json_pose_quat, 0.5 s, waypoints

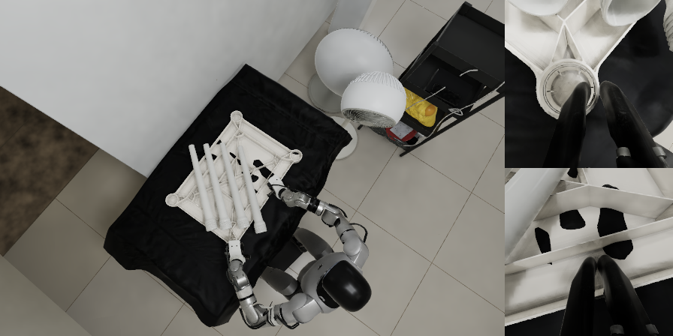R 425 -127 35, 70 -1 -71, -5 -100 -4, 0. L 319 167 36, 41 -45 -79, -61 -78 13, 8. Camera 279 118 1455, 18 -16 -97, -68 -73 0
{"right": {"position": [0.425, -0.127, 0.035], "rotation": [0.008, -0.926, 0.029, -0.377], "gripper": 0.000}, "left": {"position": [0.319, 0.167, 0.036], "rotation": [0.161, 0.902, -0.288, 0.278], "gripper": 0.008}}

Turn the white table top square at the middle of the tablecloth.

{"right": {"position": [0.424, -0.126, 0.026], "rotation": [-0.004, -0.939, 0.031, -0.342]}, "left": {"position": [0.337, 0.189, 0.038], "rotation": [0.114, 0.902, -0.276, 0.311], "gripper": 0.000}}
